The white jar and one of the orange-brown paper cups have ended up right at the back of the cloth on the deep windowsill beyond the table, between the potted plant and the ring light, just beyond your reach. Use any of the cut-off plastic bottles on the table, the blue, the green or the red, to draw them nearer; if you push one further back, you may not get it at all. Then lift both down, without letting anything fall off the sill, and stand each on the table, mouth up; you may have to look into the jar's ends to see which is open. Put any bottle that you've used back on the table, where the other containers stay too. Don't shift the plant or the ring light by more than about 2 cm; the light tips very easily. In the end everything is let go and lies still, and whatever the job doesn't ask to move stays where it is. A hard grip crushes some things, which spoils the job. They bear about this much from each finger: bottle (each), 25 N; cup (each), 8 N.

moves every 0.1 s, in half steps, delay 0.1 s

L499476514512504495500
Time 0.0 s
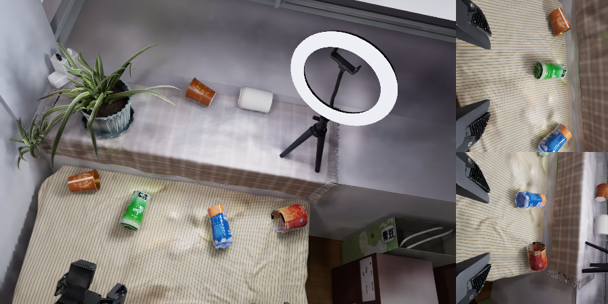C563 R566750264496558581600500505083e567679133 L457750275516582555596499474083e425698169

L500454526525508490500
L494446526530510492500
L493450522528512492500e438436464
L494448526528512492500e444440472
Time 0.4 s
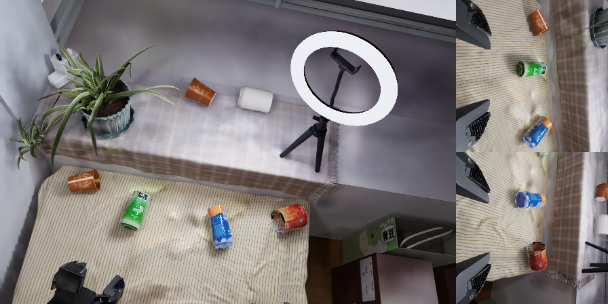C563 R566750264496558581600500505083e567679133 L457740281525570567595497468083e418691163

L493454522527510490500
L494452524527510490500
L492454525526510492500
L492450529528510492500
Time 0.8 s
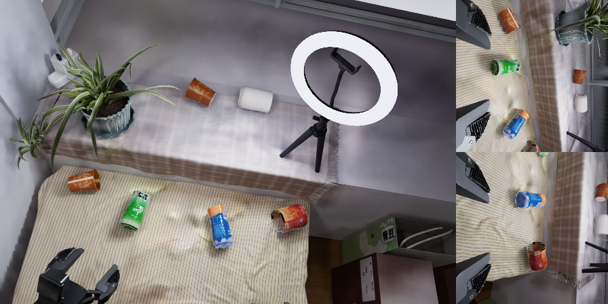C563 R566750264496558581600500505083e567679133 L457728287535552578592498460083e411682158

L494450528529510490500
L493474514516504495500
L492498503e492494501
L496502498e492494503
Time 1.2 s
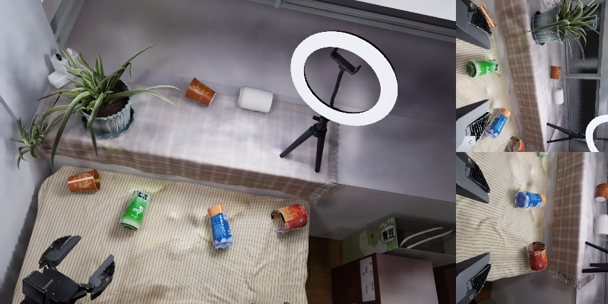C563 R566750264496558581600500505083e567679133 L456720292542538583589500455083e410680157

L500500500
hold
hold
R498504504e500504504
R491516515504500502500e501516512
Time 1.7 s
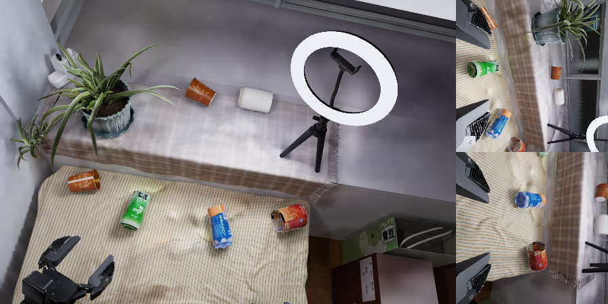C563 R566751264496558581600500505082e567680134 L456720292541538583589500455083e410680157

R482530531506500504500e502532524
R473546544508498505500e502548538
R464552558512496505500e503558550
R454558567512496505500e506564562
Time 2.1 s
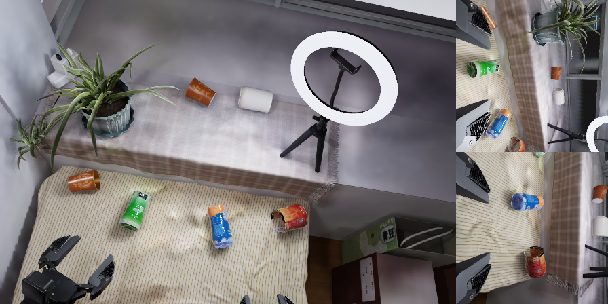C563 R562757271494553584600502506082e567687139 L456720292541538583589500455083e409680157

R445560576512494503500e507566572
R439556580514490503500e505564580
R437552578514490501500e505558584
R443546574514490499500e507550584
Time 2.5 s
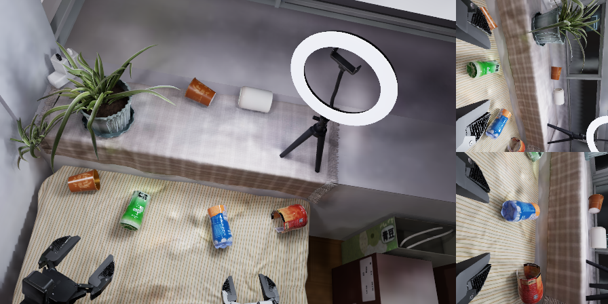C563 R552768286489545589599504510082e568699153 L456720292541538583589500455083e409680157

R444538570512488499500e507542582
R454530561512490497500e507534576
R465522552510492495500e504526564
R474518538506492496500e503518550
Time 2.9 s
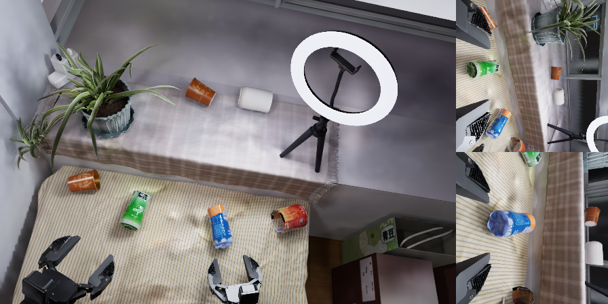C563 R541774299483536592598502517082e569707168 L456720292541538583589500455083e409680157

R485510523504496498500e504510530
R495504508e503504514
hold
hold
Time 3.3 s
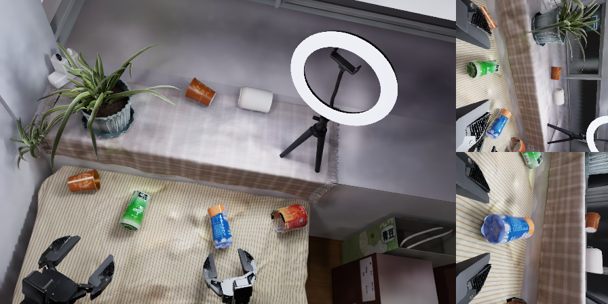C563 R539776303481535592598500520082e570709174 L456720292541538583589500455083e409680157

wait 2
R501504512
R500508524502498500500
R494508532e521508543
R492510529e527506542
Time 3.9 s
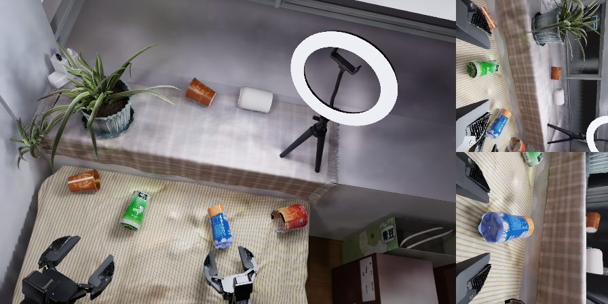C563 R539777306481534592598500520082e570709176 L456720292541538583589500455083e409680157

R490508525
R491506513
R497504510
R495504512e518500523
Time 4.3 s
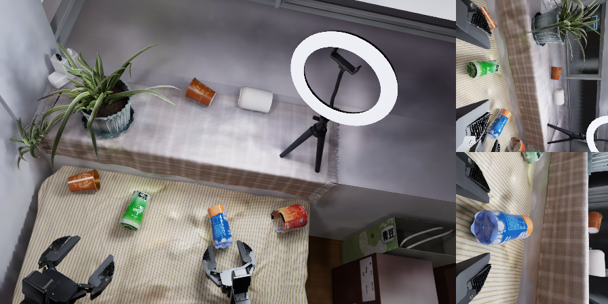C563 R538778310481534592598499521082e573710183 L456720292541538583589500455083e409680157

R493504516e522500529
R493504514
R493506512
R497504510
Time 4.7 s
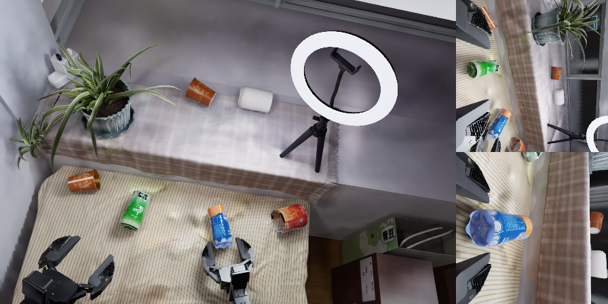C563 R538779313481534592598499521082e575710187 L456720292541538583589500455083e409680157

R494500506
R496500502e510498507
R496500500e510498507
hold
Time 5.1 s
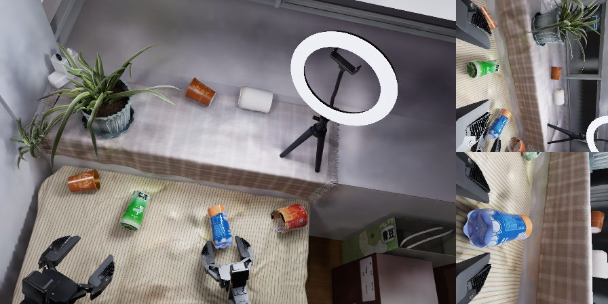C563 R537780314481534592598500520082e575711188 L456720292541538583589500455083e409680157

hold
R498500500500500500494
R498500500500500500494
R500500500500500500494
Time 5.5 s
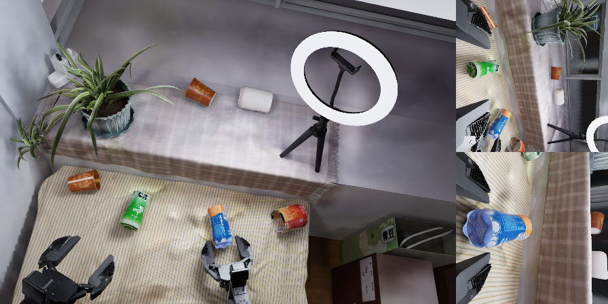C563 R537780314481534592598499521081e576710189 L456720292541538583589500455083e409680157

R502500500500500500487
R502500500500500500487
R500500500500500500487
R500500502500500500487
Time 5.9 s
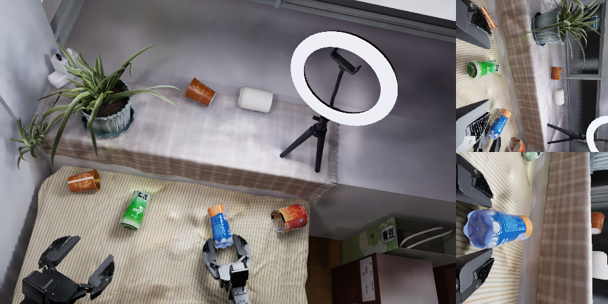C563 R537780314481534592598500521068e576710189 L456720292541538583589500455083e409680157

R500500500500500500491
R502500500500500500494
R500502500500500500494
R500500500500500500504
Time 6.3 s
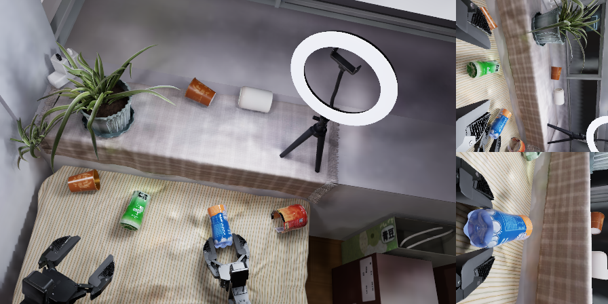C563 R537780314481534592598499521066e576710189 L456720292541538583589500455083e409680157

hold
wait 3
R500474494
R499448490
R496416494500500502500
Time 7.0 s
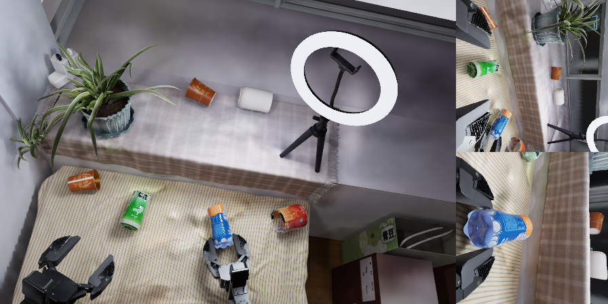C563 R537777314481534592598499521066e578710187 L456720292541538583589500455083e409680157

R490402499
R486388503504498504500
R486388501
R486390501502498504500
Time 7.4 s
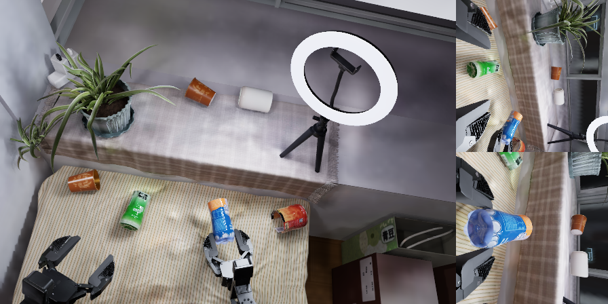C563 R535759313480534592598501521066e584707182 L456720292541538583589500455083e409680157

R484386503
R486386503
R486386503502500502500
R486386503
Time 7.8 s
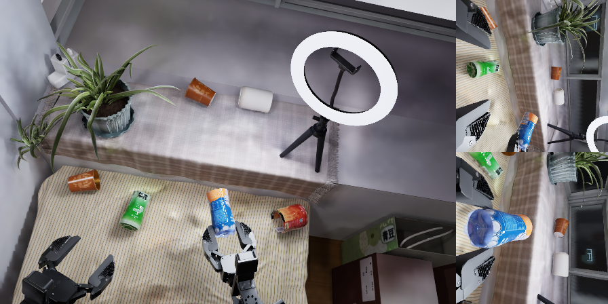C563 R532738313479534591598502522066e588705181 L456720292541538583589500455083e409680157

R488384507502500504500
R488382507
R488382507
R488382507504498502500
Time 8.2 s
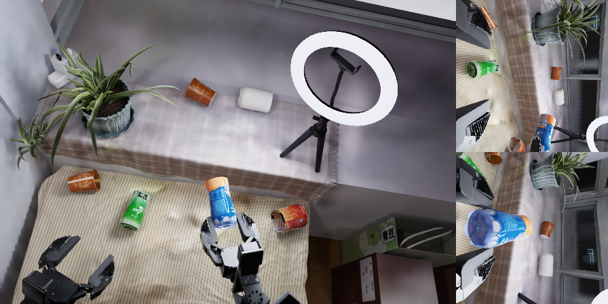C563 R530717313478535591597504522066e587706185 L456720292541538583589500455083e409680157

R488382507504498504500
R498424506
R502468506
hold
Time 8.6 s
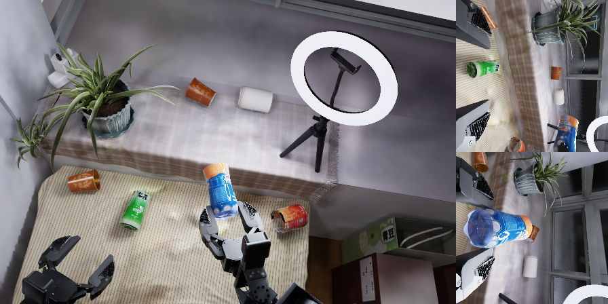C563 R527699314476533591597506523066e582709194 L456720292541538583589500455083e409680157

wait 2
R500502504e500500502
R495506514e499500512
R486510529498498504500e496502524
R477516544498496506500e494502536
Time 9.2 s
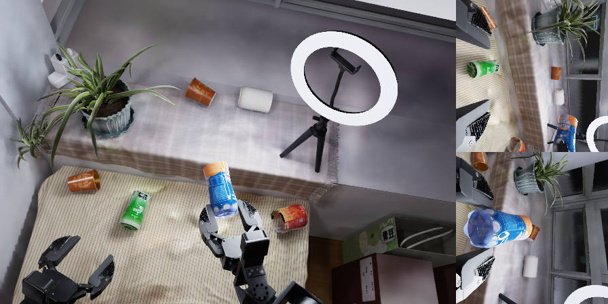C563 R527700315476533591597506523066e582709195 L456720292541538583589500455083e409680157

R469522554498496506500e493500549
R462528565496494506500e490498559
R457530575494494506500e489494571
R455530583494494506500e487490577
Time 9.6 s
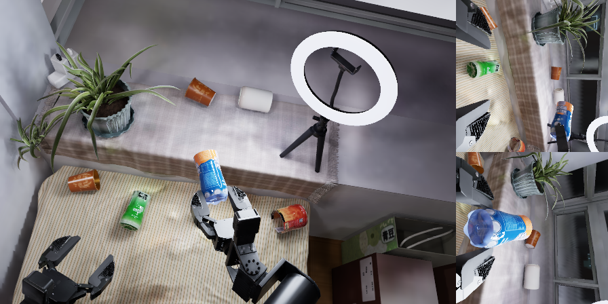C563 R520705327472534590596511526066e580709205 L456720292541538583589500455083e409680157

R454530589496494506500e487484581
R454530591496494504500e487478585
R458530595496494502500e486472587
R464524598e484464589
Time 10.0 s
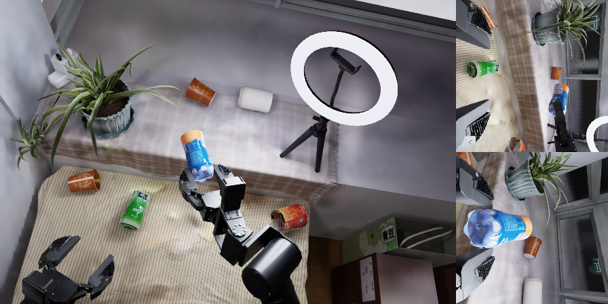C563 R511711345467535587594516529066e578705222 L456720292541538583589500455083e409680157

R472520600498498498500e484458589
R480516599498498496500e482452587
R494508601502500494500e481446583
R508502598503504492500e483442577
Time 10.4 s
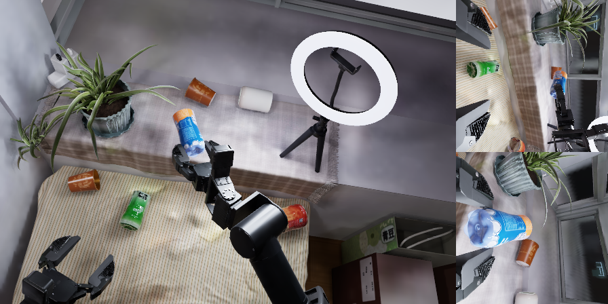C563 R506715365466536587594515531066e574697239 L456720292541538583589500455083e409680157

R518496593503506492500e483440571
R526486591503506490500e482438565
R536478586505506490500e484440557
R541470578505508492500e485442547
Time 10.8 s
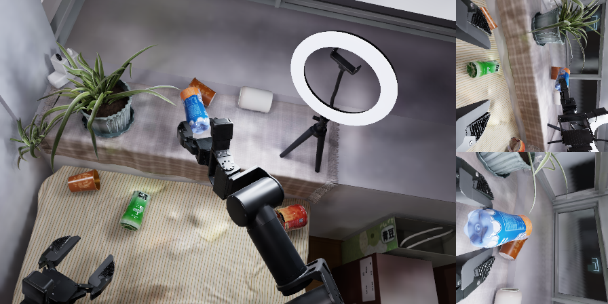C563 R510713383471536589596508528066e571686252 L456720292541538583589500455083e409680157

R546472567505508492500e486448539
R542470557505506492500e490454533
R539472546505506492500e492462525
R528474532506506496500e493472516
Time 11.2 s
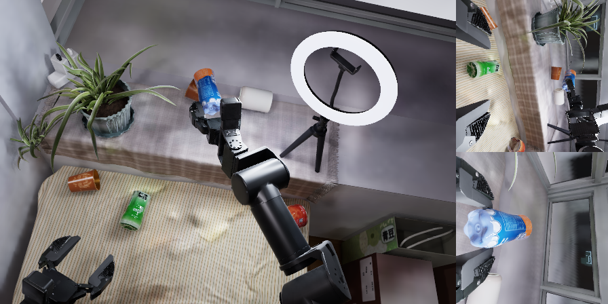C563 R519708396478534591597502523066e569676260 L456720292541538583589500455083e409680157

R515484519e497484510
R506494508e498494504
hold
hold
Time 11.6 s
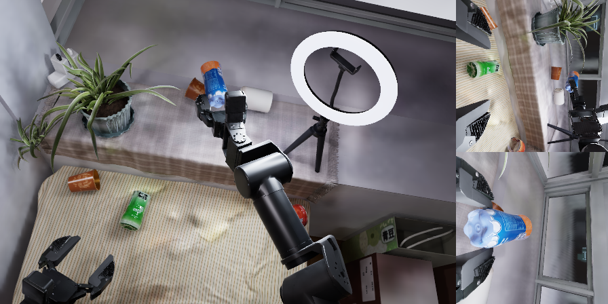C563 R522705399480532593598500521066e568673261 L456720292541538583589500455083e409680157

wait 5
R504530500
R512558499
R514568497
R510554497
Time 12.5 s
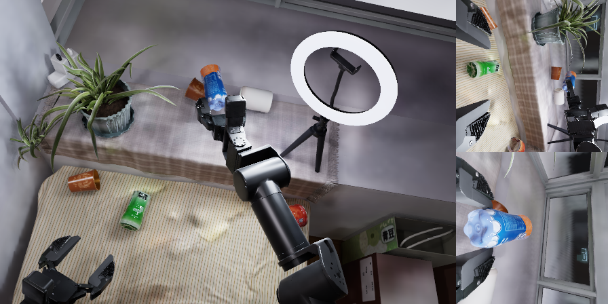C563 R523711399480532593598500521066e566674261 L456720292541538583589500455083e409680157

R500538500
R502542500
R501528490
R499516478e530510492
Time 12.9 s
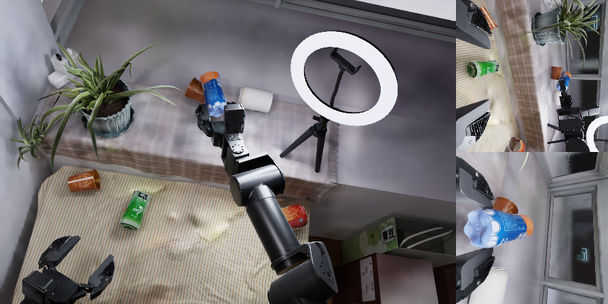C563 R523718399480532593598500521066e563675260 L456720292541538583589500455083e409680157

R496508470e543512489
R494504466
R488502463
R488502463
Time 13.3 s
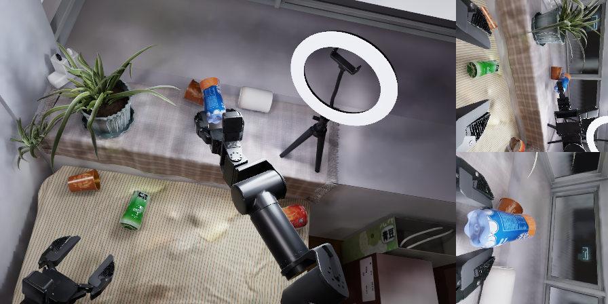C563 R522719394481532593598500520066e570678258 L456720292541538583589500455083e409680157

R490502463
R492502462
R494502466
R494504468
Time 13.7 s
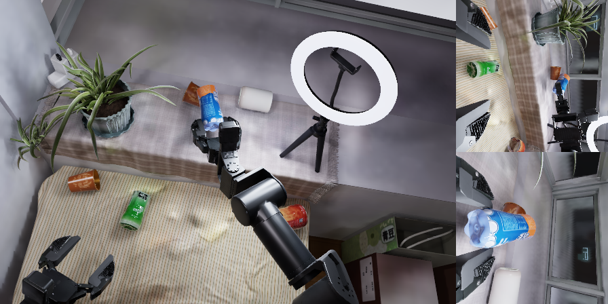C563 R520719386480532593598500521066e576682254 L456720292541538583589500455083e409680157

R494504472
R492506474e520500493
R495486484e520490501
R500462496
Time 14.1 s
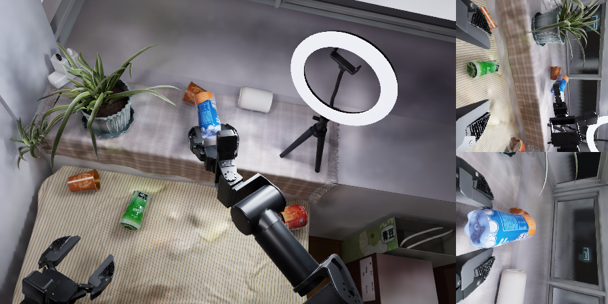C563 R519720381480533592598501521066e579683252 L456720292541538583589500455083e409680157

R500444504
R502446504
R504466502
R504486502
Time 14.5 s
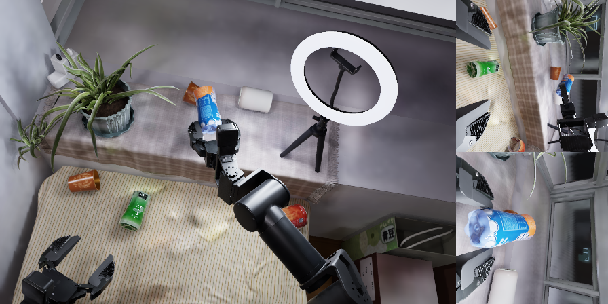C563 R518712381480532592598500521066e582680253 L456720292541538583589500455083e409680157

R504500500
R504500502
R504500502
R504502502
R504500500
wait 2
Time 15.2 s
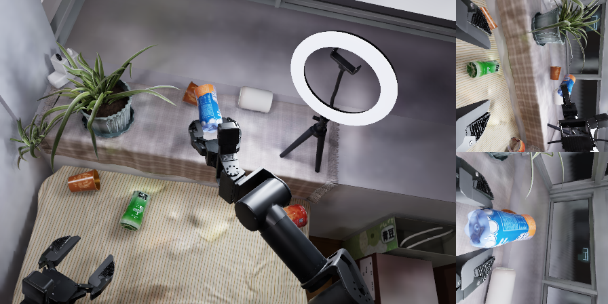C563 R519711381480532592598500521066e582680254 L456720292541538583589500455083e409680157

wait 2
R500500530498498498500
R500500560494498498500
R503496576494500498500
R507496548
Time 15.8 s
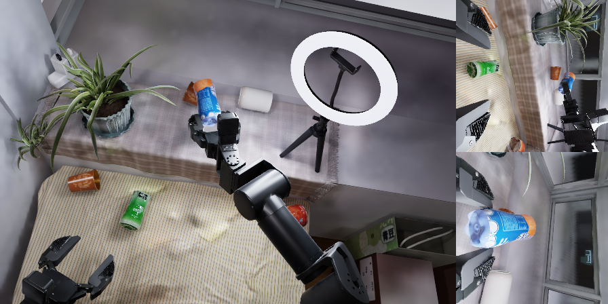C563 R518711388479535591597501523066e577676257 L456720292541538583589500455083e409680157

R509510540498502498500
R503524546496500498500
R502538532
R509546513
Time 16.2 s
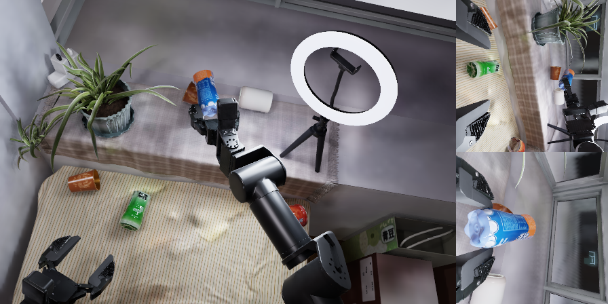C563 R518713397478537590597501523066e568672262 L456720292541538583589500455083e409680157

R503540488
R494520474
R492510464
R489510459e545514485
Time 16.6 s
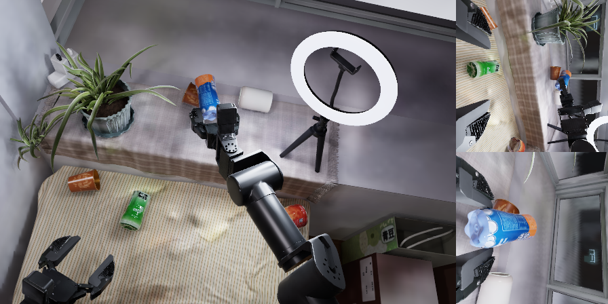C563 R519718395480537591598500522066e567673261 L456720292541538583589500455083e409680157

R487510457e545512485
R487510457
R485508455
R487510455
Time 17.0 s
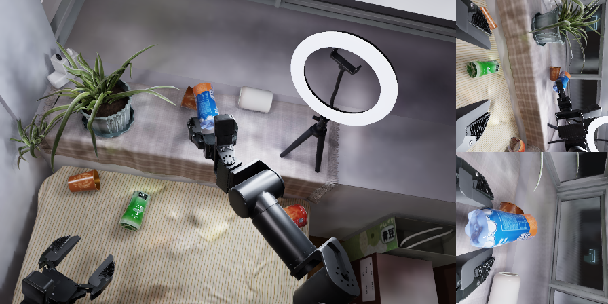C563 R518719387480537591598500521066e575676258 L456720292541538583589500455083e409680157

R489510457
R491510460
R494508464
R494508466
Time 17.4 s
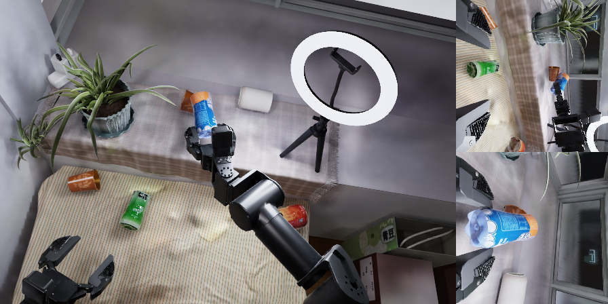C563 R516720380480537591598500522066e580679255 L456720292541538583589500455083e409680157

R495486480
R495464492
R498446502
R500442502
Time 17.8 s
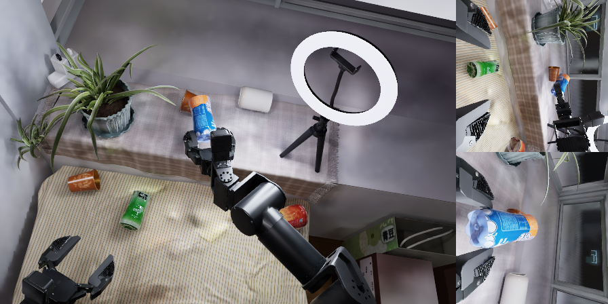C563 R516717376480538590598500522066e583679254 L456720292541538583589500455083e409680157

R500466500
R500484502
hold
hold
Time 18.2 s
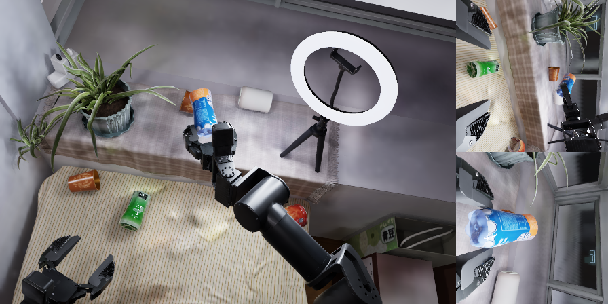C563 R515711376479538590597500522066e584676255 L456720292541538583589500455083e409680157

R502502530496498498500
R502502560492498499500
R503496576490500497500
R505498548494500498500
R507504548494500498500
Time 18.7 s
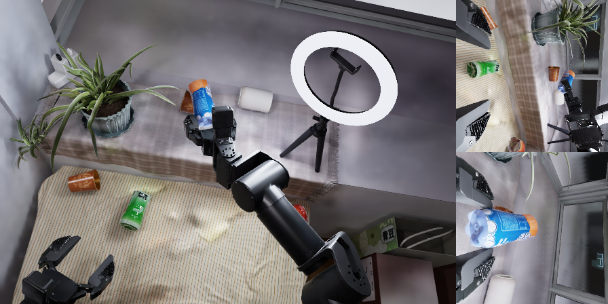C563 R515711386478543588597500524066e576671261 L456720292541538583589500455083e409680157

R504516560490500497500
R505506548494500496500
R511522521
R508548505
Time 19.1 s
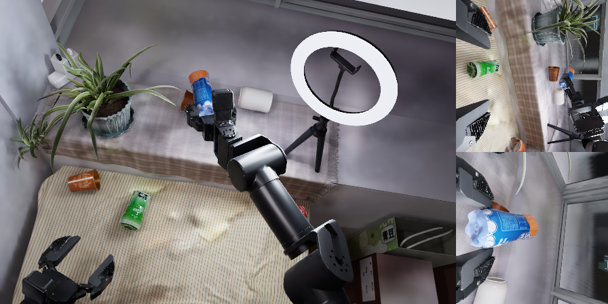C563 R516713395478547586597500525066e567665265 L456720292541538583589500455083e409680157

R495538486
R496518476
R496508468
R492508462
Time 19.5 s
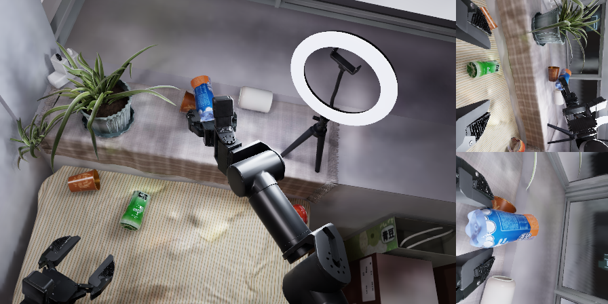C563 R516718393479547586597500524066e568668264 L456720292541538583589500455083e409680157

R491510458
R491510456e541508487
R493510456e539506487
R495508458
